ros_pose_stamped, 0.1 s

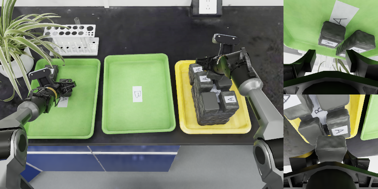R 481 -244 187, 55 -4 -83, 15 99 5, 53. L 455 347 74, 70 7 -71, -25 95 -16, 62. Camera -25 6 896, 48 1 -88, 2 -100 -1
right_pose: {position: {x: 0.4806, y: -0.2437, z: 0.1870}, orientation: {x: 0.080, y: 0.953, z: 0.003, w: 0.290}}
right_gripper: {position: 0.0528}
left_pose: {position: {x: 0.4550, y: 0.3469, z: 0.0738}, orientation: {x: -0.150, y: 0.913, z: -0.026, w: 0.379}}
left_gripper: {position: 0.0621}

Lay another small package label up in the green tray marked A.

right_pose: {position: {x: 0.4877, y: -0.2020, z: 0.2007}, orientation: {x: 0.127, y: 0.949, z: 0.095, w: 0.273}}
right_gripper: {position: 0.0118}
left_pose: {position: {x: 0.4537, y: 0.3379, z: 0.0796}, orientation: {x: -0.250, y: 0.902, z: -0.064, w: 0.346}}
left_gripper: {position: 0.0851}
